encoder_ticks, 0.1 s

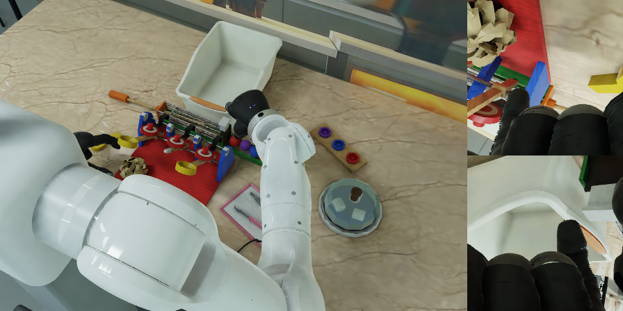R joints -77 -57 64 -91 -73 -31 6, 486 -99 114, 5 40 -92, -85 -46 -25, 32, tips -29 -122 196, -21 -165 190, -18 -125 116, -7 -127 104, 11 -118 94. L joints 137 -63 -82 -119 48 5 10, 274 150 61, 25 -79 -57, 91 39 -14, 75, tips -40 105 215, -31 193 198, -20 130 109, -8 128 98, 9 125 91. Camera -151 -400 964, 52 26 -81, 44 -90 0
1173,1397,2775,1013,1217,1693,2114,32,-29,-122,196,-21,-165,190,-18,-125,116,-7,-127,104,11,-118,94,3611,1332,1118,699,2598,2102,2159,75,-40,105,215,-31,193,198,-20,130,109,-8,128,98,9,125,91

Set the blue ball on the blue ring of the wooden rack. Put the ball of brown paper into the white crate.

1137,1386,2814,996,1284,1736,2169,36,-28,-123,195,-21,-165,190,-18,-125,116,-7,-127,104,11,-118,94,3611,1333,1118,699,2597,2101,2159,78,-40,106,215,-31,193,198,-20,130,109,-8,128,98,9,125,91
